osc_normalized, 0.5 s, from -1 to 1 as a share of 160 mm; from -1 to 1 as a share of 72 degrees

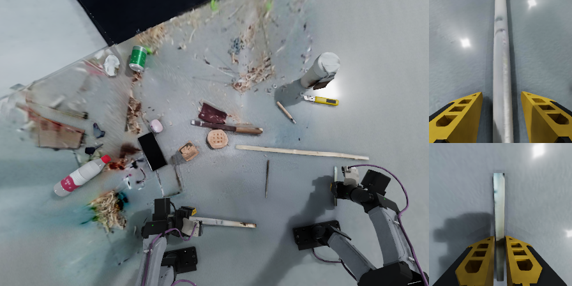R 174 -436 16, 14 -6 -99, -27 -96 2, 12. L 145 201 17, -16 -56 -81, -96 27 1, 54. Camera 352 83 913, 11 -3 -99, -17 -98 1

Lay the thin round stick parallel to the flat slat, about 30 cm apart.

[-0.004, 0.000, 0.002, 0.002, 0.003, 0.003, 1.00, 0.000, 0.000, 0.000, 0.000, 0.000, 0.000, -0.20]
